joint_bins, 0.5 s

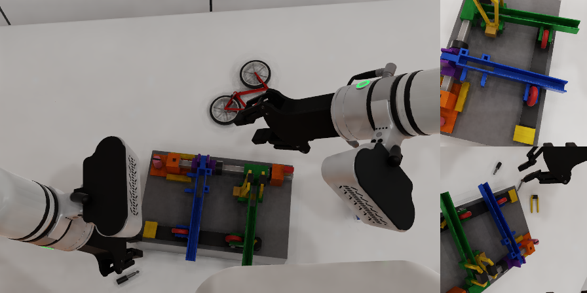R joints 53 59 -148 -111 70 25 288, 359 -35 221, 33 61 -72, 41 60 69, 30. L joints -47 -67 -32 -109 -78 50 -152, 257 136 99, 4 -33 -94, -100 -1 -4, 15. Camera 87 33 753, 42 -4 -91, -10 -100 0

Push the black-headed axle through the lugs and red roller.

144 124 113 144 197 123 1 121 105 109 140 115 158 180 19 68
